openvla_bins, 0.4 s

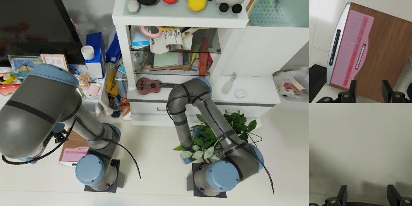R 348 381 1371, 19 63 75, 4 -77 63, 60. L -530 198 1056, 12 49 87, -28 -82 50, 40. Camera 1426, 0 -47 -88

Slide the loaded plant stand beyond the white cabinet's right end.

147 129 128 128 128 128 175 128 128 128 128 128 128 115
